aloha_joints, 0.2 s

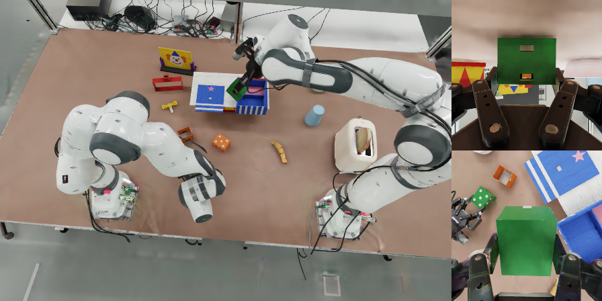R joints 43 -5 6 -119 24 132 -23, 350 -21 361, -2 43 -90, 87 -44 -23, 54. L joints -80 32 -19 -135 63 100 8, 149 192 44, 85 33 -42, -36 93 0, 60. Camera -292 -4 1190, 40 2 -92, 8 -100 2
[-1.394, 0.565, -0.330, -2.357, 1.091, 1.740, 0.145, 0.71, 0.755, -0.087, 0.100, -2.080, 0.419, 2.306, -0.402, 0.64]

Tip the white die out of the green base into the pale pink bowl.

[-1.394, 0.565, -0.330, -2.357, 1.091, 1.743, 0.145, 1.00, 0.751, -0.103, 0.093, -2.092, 0.462, 2.302, -0.382, 0.16]
